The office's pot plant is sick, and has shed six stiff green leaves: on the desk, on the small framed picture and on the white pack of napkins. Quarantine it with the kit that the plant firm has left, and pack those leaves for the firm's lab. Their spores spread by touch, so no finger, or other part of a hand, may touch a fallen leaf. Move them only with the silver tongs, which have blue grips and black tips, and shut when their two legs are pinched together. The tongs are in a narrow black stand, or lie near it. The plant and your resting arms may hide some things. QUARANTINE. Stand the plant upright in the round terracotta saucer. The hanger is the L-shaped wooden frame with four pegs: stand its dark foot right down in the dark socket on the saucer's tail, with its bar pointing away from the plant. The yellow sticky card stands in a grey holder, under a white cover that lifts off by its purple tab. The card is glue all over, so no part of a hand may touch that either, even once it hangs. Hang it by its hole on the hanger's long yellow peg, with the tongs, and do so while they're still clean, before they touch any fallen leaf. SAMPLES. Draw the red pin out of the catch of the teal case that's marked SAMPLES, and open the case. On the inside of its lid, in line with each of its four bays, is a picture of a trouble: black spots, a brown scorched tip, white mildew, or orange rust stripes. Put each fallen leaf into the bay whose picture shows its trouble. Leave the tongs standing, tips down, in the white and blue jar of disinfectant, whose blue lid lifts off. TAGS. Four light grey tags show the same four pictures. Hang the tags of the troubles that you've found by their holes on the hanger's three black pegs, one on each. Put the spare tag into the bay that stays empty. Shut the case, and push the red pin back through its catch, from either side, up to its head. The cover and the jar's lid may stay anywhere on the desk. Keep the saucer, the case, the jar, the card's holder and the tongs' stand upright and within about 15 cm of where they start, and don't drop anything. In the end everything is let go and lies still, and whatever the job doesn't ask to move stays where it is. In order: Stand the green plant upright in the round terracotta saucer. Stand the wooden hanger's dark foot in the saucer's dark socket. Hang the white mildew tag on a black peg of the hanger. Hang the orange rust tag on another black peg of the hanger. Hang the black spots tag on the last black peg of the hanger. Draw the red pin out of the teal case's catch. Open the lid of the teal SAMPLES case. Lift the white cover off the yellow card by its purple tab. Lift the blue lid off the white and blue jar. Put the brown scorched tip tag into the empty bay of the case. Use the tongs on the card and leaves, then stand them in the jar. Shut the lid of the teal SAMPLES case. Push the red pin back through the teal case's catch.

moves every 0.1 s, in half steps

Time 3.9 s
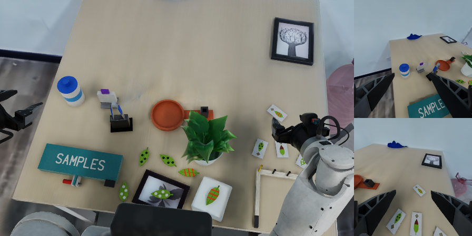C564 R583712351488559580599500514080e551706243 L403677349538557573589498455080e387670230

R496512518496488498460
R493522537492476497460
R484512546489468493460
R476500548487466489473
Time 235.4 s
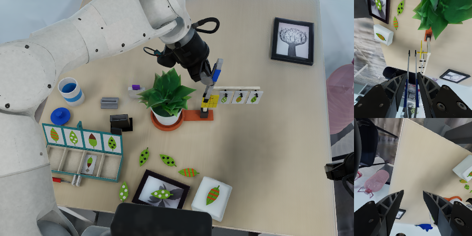C564 R602695311492594533402499478043e601599219 L523672360550585486497518598023e435604316

L494508470
L496504478
L496510480500498500500
L496516480
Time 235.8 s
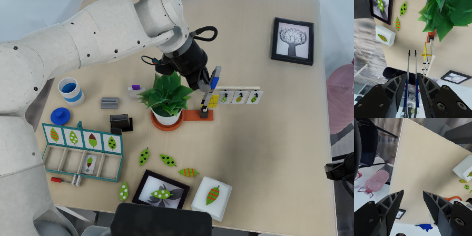C564 R602695311492594533402499478043e601599219 L522674356550585487496518598023e431603315

L496520476
L498520476
L498518476
L498520478500500498500
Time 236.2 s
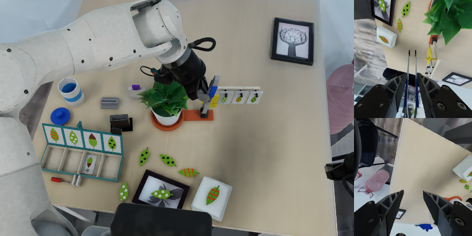C564 R602695311492594533402499478043e601599219 L522678351550586487496517598023e428604314

L496524480
L498526478
L498526478
L498524480
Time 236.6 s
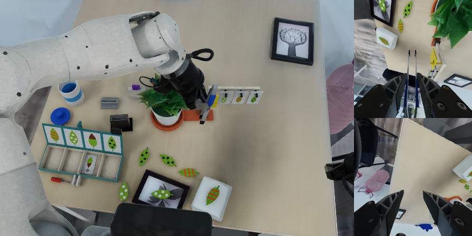C564 R602695311492594533402499478043e601599219 L521682348551585488496517598023e425605314

L498524480500500498500
L498526480
L496528480500500498500
L496528480
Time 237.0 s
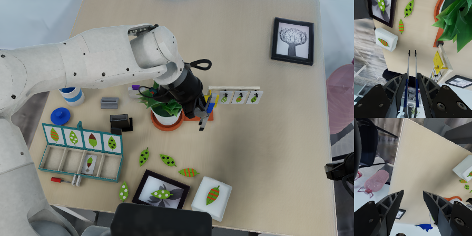C564 R602695311492594533402499478043e601599219 L521687344552585489496516599023e423607314

L496526480500500498500
L498526480
L498526480502500498500
L498528480
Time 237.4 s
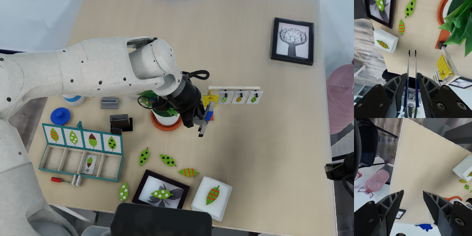C564 R602695311492594533402499478043e601599219 L520692341553584490496514599023e420609314

L496528480500502498500
L497526482
L497526482502502498500
L498526480
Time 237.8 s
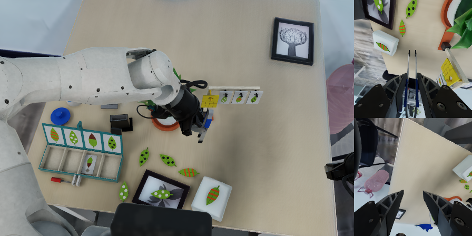C564 R602695311492594533402499478043e601599219 L520696338554584491497513599023e419611314

L498528480502502498500
L498528480e486522503
L496528480502502498500e486522501
L498526480502502496500
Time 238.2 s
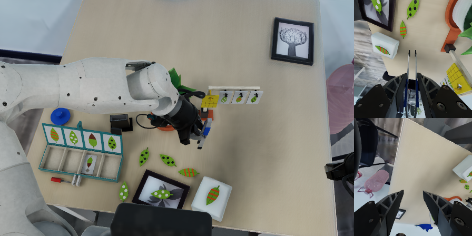C564 R602695311492594533402499478043e601599219 L520701335555583492498510599023e417614314

L498526480502502496500
L498528480502502498500
L498528480502502498500
L498526480502502496500
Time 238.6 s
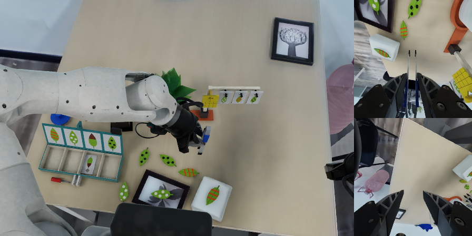C564 R602695311492594533402499478043e601599219 L520706331557582494500508600023e415617315

L496526478502502496500
L496526478504502498500
L498526478504502498500
L498526476502502496500
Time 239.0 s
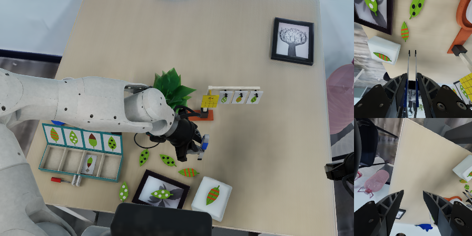C564 R602695311492594533402499478043e601599219 L519710328559580495501505600023e414619315

L498524478502502496500
L497516486
L499514486
L499516486502502498500
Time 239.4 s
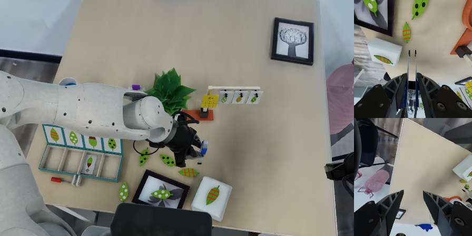C564 R602695311492594533402499478043e601599219 L519713325561579496502503600023e413621315

L498518482
L498518482502502498500
L499514484
L497514486500502498500
